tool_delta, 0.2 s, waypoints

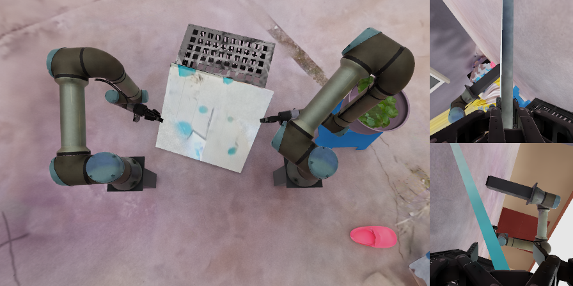R 237 1211 443, -99 8 -10, -5 -95 -29, 88. L -329 1322 495, 90 13 -41, 18 76 62, 19. Camera 1465, 0 97 25, 100 0 0

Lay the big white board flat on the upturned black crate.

R495499497491500514500 L500500500500500500481
